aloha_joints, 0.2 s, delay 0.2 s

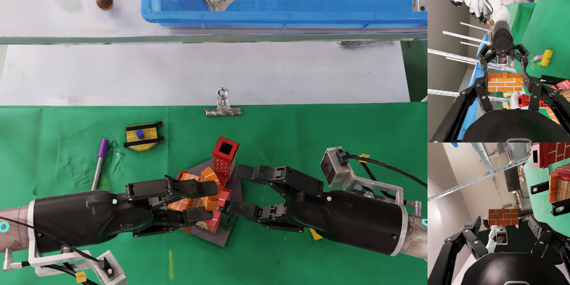R joints 75 -55 -90 23 10 -92 63, 409 -12 236, 24 97 0, -29 7 -96, 92. L joints -73 42 66 -52 18 76 103, 387 18 245, 19 -97 -13, -28 7 -96, 68. Camera 249 10 891, 33 1 -94, 2 -100 0
[-1.271, 0.732, 1.154, -0.910, 0.306, 1.320, 1.800, 0.69, 1.302, -0.963, -1.572, 0.406, 0.175, -1.604, 1.091, 0.94]

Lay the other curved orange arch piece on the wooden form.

[-1.271, 0.732, 1.154, -0.911, 0.306, 1.320, 1.800, 0.56, 1.308, -0.985, -1.552, 0.462, 0.156, -1.536, 1.089, 0.94]
